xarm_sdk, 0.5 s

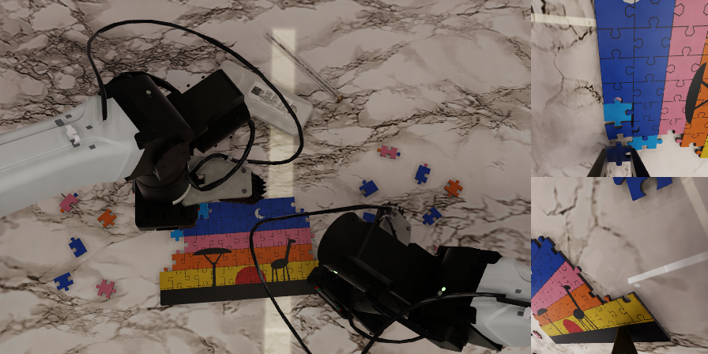R 152 -83 17, 19 44 -88, -54 -70 -47, 0. L 239 97 22, -4 -1 -100, -100 -8 4, 18. Camera -2 -4 859, 32 -1 -95, 2 -100 2
right.set_servo_cartesian([152.5, -82.9, 16.5, -151.8, 5.8, -34.4])
right.set_gripper_position(0)
left.set_servo_cartesian([238.6, 96.7, 21.8, 177.5, -0.1, -85.4])
left.set_gripper_position(165)

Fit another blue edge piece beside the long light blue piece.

right.set_servo_cartesian([156.1, -92.4, 10.5, -153.8, 4.4, -36.0])
left.set_servo_cartesian([237.0, 96.4, 15.8, 176.9, 0.0, -84.1])
left.set_gripper_position(144)
